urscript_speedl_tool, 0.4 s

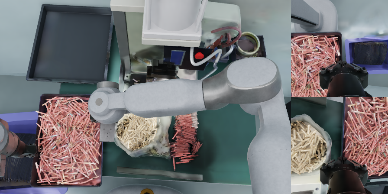R -150 982 269, -20 97 13, -98 -20 -2, 4. L -369 976 147, 8 100 -1, -100 8 -1, 4. Camera 1009, 0 94 34, 100 0 0

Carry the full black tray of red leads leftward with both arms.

speedl(in_tool([-0.002, -0.001, -0.001, -0.02, -0.01, 0.00]), a=5) # right
rq_move(213) # right
speedl(in_tool([0.001, 0.006, 0.003, 0.01, 0.01, 0.00]), a=5) # left
rq_move(215) # left
